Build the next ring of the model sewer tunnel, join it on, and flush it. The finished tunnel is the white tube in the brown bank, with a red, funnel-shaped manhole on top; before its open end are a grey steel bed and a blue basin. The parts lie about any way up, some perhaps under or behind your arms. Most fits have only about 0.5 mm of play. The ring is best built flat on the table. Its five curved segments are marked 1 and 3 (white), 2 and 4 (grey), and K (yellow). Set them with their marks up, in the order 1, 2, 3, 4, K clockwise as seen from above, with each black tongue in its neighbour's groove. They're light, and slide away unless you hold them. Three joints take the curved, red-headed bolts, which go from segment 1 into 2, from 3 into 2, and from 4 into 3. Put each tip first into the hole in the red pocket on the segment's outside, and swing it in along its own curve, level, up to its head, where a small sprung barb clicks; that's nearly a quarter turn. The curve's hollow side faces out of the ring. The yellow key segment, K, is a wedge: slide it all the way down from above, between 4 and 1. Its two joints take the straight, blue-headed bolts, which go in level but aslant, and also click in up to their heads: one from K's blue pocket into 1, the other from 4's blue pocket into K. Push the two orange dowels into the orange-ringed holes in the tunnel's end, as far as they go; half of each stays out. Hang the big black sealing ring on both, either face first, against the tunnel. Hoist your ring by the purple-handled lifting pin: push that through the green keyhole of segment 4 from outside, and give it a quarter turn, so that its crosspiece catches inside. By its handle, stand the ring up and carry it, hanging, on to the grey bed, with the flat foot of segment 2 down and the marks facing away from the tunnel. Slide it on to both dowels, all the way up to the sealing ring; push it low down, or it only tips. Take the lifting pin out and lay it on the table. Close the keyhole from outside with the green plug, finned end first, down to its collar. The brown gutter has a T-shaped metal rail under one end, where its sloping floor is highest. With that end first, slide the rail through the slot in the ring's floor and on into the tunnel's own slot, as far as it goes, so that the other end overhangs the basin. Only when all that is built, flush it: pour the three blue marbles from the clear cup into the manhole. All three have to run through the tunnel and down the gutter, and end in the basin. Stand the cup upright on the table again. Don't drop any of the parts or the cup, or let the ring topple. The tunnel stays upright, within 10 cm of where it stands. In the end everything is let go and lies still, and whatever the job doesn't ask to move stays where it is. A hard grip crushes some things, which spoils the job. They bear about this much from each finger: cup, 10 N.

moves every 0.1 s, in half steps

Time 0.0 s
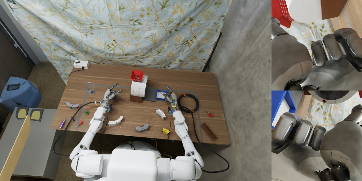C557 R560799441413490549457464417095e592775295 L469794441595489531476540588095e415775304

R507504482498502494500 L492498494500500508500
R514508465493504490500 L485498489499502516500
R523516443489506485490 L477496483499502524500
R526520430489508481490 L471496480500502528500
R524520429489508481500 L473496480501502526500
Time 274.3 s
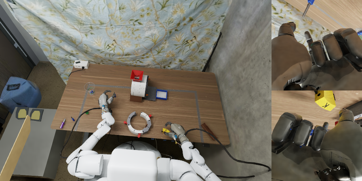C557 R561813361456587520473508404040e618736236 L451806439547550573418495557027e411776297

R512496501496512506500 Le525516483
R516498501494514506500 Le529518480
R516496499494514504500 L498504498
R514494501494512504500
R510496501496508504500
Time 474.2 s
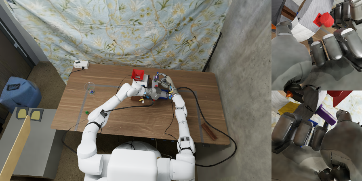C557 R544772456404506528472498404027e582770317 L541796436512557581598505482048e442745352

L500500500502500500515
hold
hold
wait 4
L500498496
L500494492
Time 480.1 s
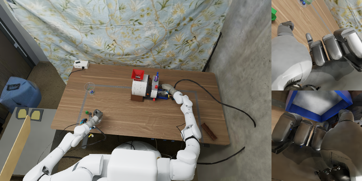C557 R555825454455589505496504400038e588754332 L415814397453528584588512545037e378738267

L459508492504494500493
L459510490502494500500
L467508490500494500500
L474504493
L478504497502496502500
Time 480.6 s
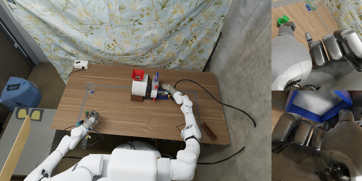C557 R555826454456590505496504400038e588754332 L407816396450526583586511549030e379738263

L480504497
L482504495
L484506495500498500500
L482504497
L488502499
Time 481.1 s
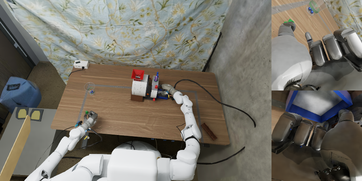C557 R555826454456590505496504400038e588754332 L404816395449525582586511550030e379739262

L492502498
hold
hold
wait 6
R498502500500498498500
R494504500
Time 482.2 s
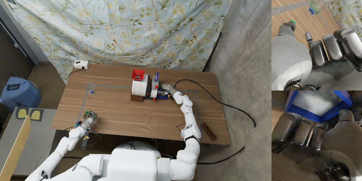C557 R555826454456590505497504400038e588754333 L403817395448525582586511550030e379739262

R492502502
R488504501
R488504501
R488504499
R486502499
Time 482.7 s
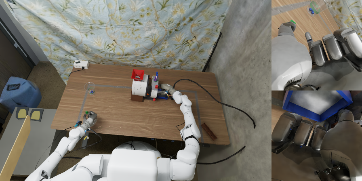C557 R554826455456590505497504400038e587754333 L403817395448525582586511550030e379739262

R484502499
R486504499
R486504497
R486504497
R484504497
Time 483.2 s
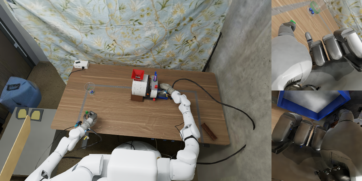C557 R551825456456590505497504400038e586754333 L403817395448525582586511550030e379739262

R488506497
R492506496
R496506496
R496506496
R496504496
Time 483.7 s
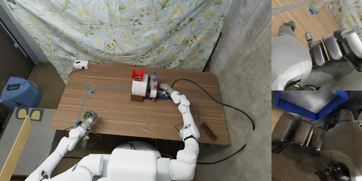C557 R550826455456590505497504400038e586754333 L403817395448525582586511550030e379739262

R496502498
R498502498
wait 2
R498502498
R498500498500502500500
R496500498500506500500
R498502498500508500500
R500502498500510500500
R500500498500510500500
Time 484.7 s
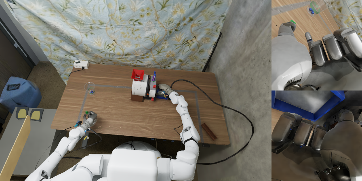C557 R549826455457590507492504400038e587758329 L403817395448525582586511550030e379739262

R500500498500508502500
R500500498500508502500
R502500498500510500500
R500500496500510500500
hold
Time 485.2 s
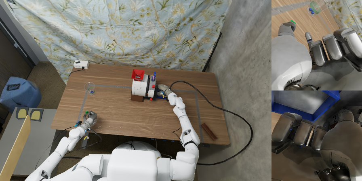C557 R547826455457590510486504401038e587762325 L403817395448525582586511550030e379739262

R504500498
R508498500
R508498502
R506498502
R506498502
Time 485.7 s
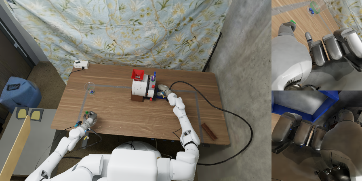C557 R547826454457590510485504401038e587762325 L403817395448525582586511550030e379739262

R504498502
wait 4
R498500500
R496500502
R492500502
R490500501
R490500501500498500500
R488500501
